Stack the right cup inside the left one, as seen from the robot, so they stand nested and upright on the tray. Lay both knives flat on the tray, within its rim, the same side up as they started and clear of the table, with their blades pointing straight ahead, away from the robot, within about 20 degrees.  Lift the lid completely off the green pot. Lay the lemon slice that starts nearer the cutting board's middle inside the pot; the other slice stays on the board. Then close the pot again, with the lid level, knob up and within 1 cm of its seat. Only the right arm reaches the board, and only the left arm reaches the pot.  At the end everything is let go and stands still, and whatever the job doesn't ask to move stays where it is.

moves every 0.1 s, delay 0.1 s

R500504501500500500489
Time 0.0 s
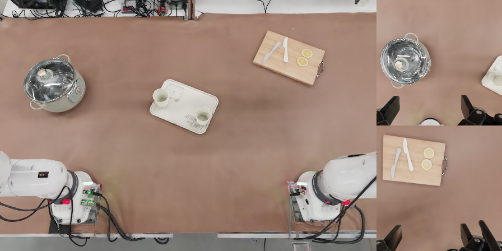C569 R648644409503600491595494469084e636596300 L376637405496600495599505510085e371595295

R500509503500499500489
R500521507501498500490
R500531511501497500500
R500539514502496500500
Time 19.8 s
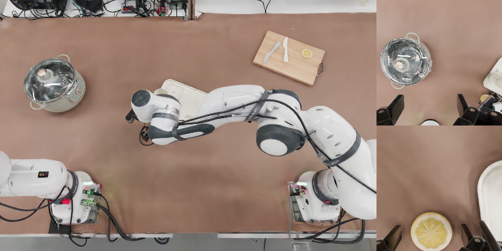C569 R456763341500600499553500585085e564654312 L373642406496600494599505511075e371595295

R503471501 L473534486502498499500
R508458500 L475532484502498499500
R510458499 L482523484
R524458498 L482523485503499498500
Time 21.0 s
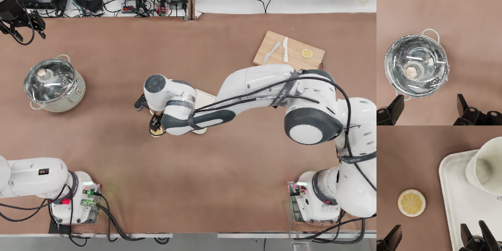C569 R470744347497600503554499584084e578630314 L349673402496600496598504520075e368593288

R560472493499500501500 L477531486503498498500
R560473493 L477532486503499498500
R561475493499499502500 L477531487503499498500
R561476493 L477532488503498497500
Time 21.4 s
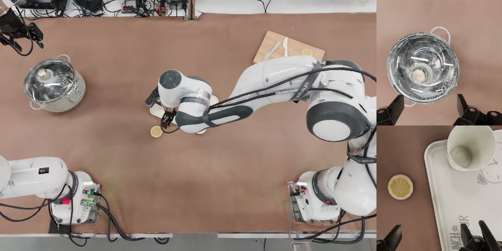C569 R482738349496600504555499584084e587620313 L341684400497600497597504523075e367593288

R562478494 L477532489503498497500
R562479494499500501500 L478534491503498497500
R562480494 L479536493502498498500
R562482494500500502500 L485538496502499498500
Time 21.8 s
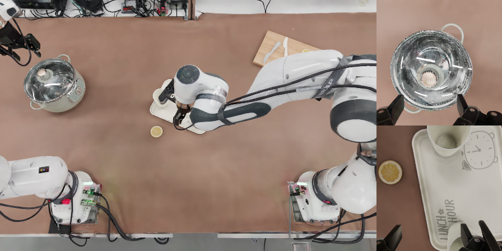C569 R495733351494600505554499584084e596611310 L333694396498600498597503525075e365593288

R562483495 L490538498
R560485495500500502500 L496531500
R556487494 L499523501
R549489494501500502500 L500514502
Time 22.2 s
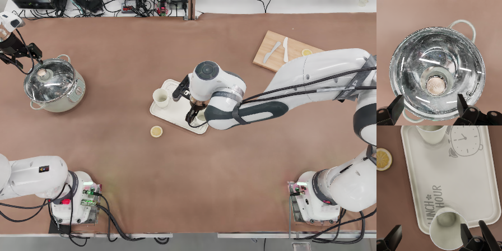C569 R507730352493600505554500584084e603604305 L330704395498600499596503526075e364594290

R538492492 L501507502
R530498491 L501503502
R525503491 L501502501
R522506492 L501501501
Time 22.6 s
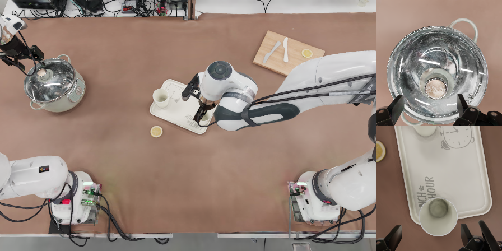C569 R514730352492599506554499584084e608601301 L330707395498600499596503526075e364594291

R521506494 L501501501
R520505495 L501501501
R518505496 L501501501
R516506497 L501501501
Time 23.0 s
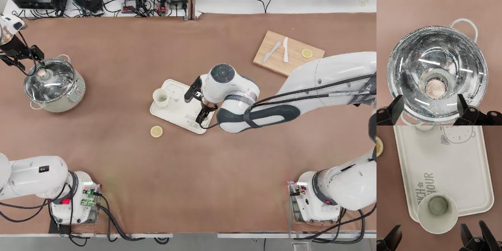C569 R516732351491599506554500584084e608601301 L330707395498600499596502526075e364594291

R515507497
R514505498
R513504499
R513503499
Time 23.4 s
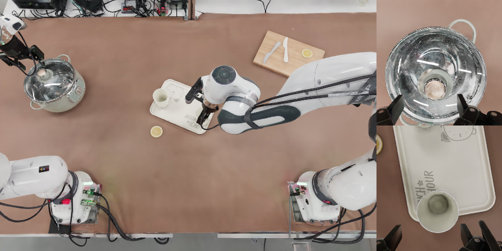C569 R517733351491599506554500584084e608601301 L330707396499600500597501526075e364594291

R512502499
R512502499
R512502499
R512502499
R512502499
R511502499
R509500499
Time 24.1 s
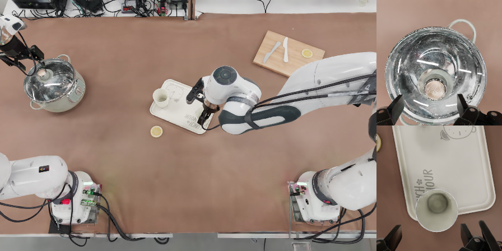C569 R518735351491599505554500584084e608601301 L330707396499600500597501526075e364594291

R506497499
R504495499
R503495499
R503495499
R503495499
R503495499
R503495499
R503495499
R503495499
R503496498
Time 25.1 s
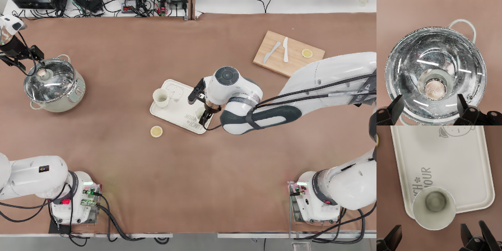C569 R519735351491599506554500584084e608601301 L330707396499600500597501526075e364594291

R502497498
R501499498
hold
hold
